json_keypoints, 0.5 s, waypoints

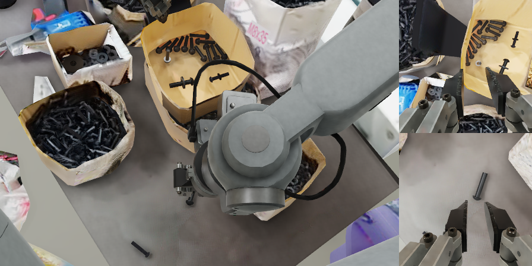R 291 17 58, 17 4 -98, -35 -93 -10, 21. L 520 -4 202, 9 -31 -95, -93 -36 3, 24. Camera 68 187 860, 35 -24 -90, -38 -92 10
{"right": {"points": [270.3, 12.5, 175.9, 297.8, 36.2, 59.7, 283.5, -2.1, 55.8]}, "left": {"points": [509.0, 32.6, 315.3, 499.4, -12.1, 202.3, 540.1, 3.7, 201.0]}}

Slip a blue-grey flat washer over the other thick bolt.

{"right": {"points": [279.0, 15.2, 169.2, 300.6, 35.4, 51.0, 280.7, -1.4, 48.5]}, "left": {"points": [543.6, 75.4, 286.1, 542.4, 31.0, 172.3, 579.7, 56.4, 171.0]}}
